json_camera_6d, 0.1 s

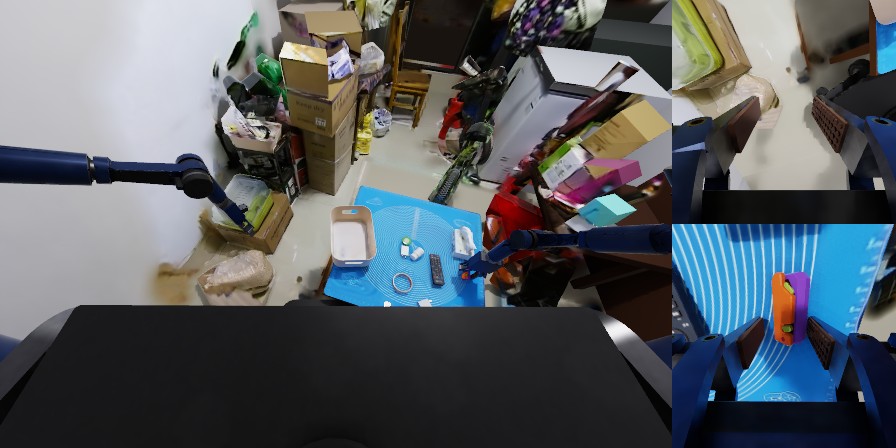R 578 227 953, -2 54 84, 95 27 -16, 46. L -341 22 820, 8 52 85, 79 49 -37, 54. Base. Camera 947, 1 -54 -84
{"right": {"position": [0.578, 0.227, 0.953], "rotation": [0.317, -0.794, 0.518, 0.948, 0.274, -0.160], "gripper": 0.046}, "left": {"position": [-0.341, 0.022, 0.820], "rotation": [0.611, -0.702, 0.366, 0.788, 0.492, -0.371], "gripper": 0.054}, "base": [0.000, 0.000, 0.000]}

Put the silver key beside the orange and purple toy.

{"right": {"position": [0.578, 0.209, 0.926], "rotation": [0.317, -0.794, 0.518, 0.948, 0.274, -0.160], "gripper": 0.047}, "left": {"position": [-0.341, 0.022, 0.820], "rotation": [0.610, -0.702, 0.367, 0.788, 0.491, -0.371], "gripper": 0.056}, "base": [0.000, 0.000, 0.000]}
